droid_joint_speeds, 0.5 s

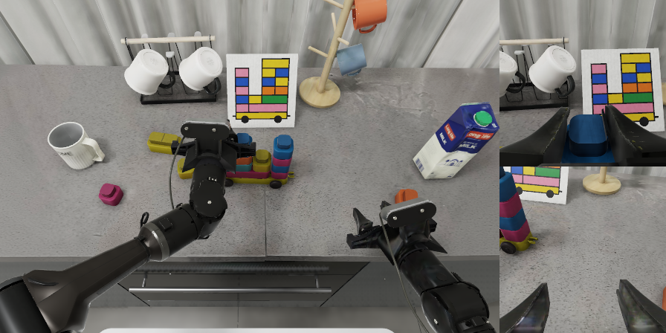R joints 9 44 -29 -2 17 2, 263 -244 135, 88 16 -45, 20 -98 3, 59. L joints -50 94 -70 -83 -45 68, 424 62 196, 98 -3 -18, -3 -100 2, 25. Camera -3 5 697, 55 -1 -84, 0 -100 1

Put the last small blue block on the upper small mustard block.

[0.00, 0.00, 0.00, 0.00, 0.00, 0.00, 0.39, 0.00, 0.00, 0.02, 0.02, 0.00, -0.03, 1.00]
